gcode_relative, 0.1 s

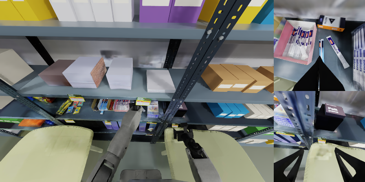R 413 -296 115, 79 -8 -61, 2 -99 16, 89. L 658 83 98, 66 14 -74, 12 -99 -8, 0. Base. Camera 157 60 842, 69 -1 -73, 0 -100 1

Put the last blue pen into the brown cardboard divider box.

T1 G91 G1 X0.0 Y0.0 Z0.0 A0.0 B0.0 C0.0 S90.0
T2 G91 G1 X0.0 Y0.0 Z0.0 A0.0 B0.0 C0.0 S36.0
